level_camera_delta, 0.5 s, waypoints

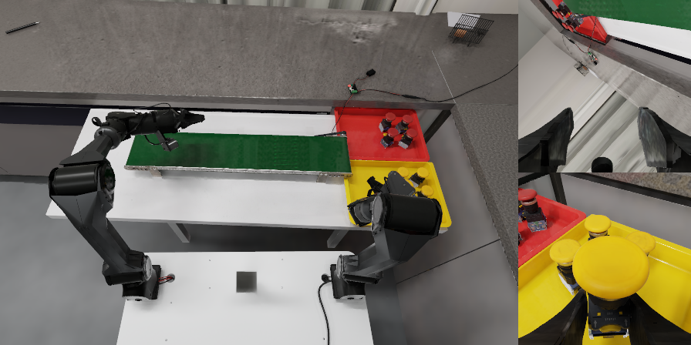R 431 806 395, 75 44 48, 55 -1 -84, 29. L -186 668 572, 85 35 39, -52 68 52, 48. Camera 896, 0 87 50, 100 0 0

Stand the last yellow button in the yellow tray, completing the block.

R532542514498508502482 L502498498500502500501
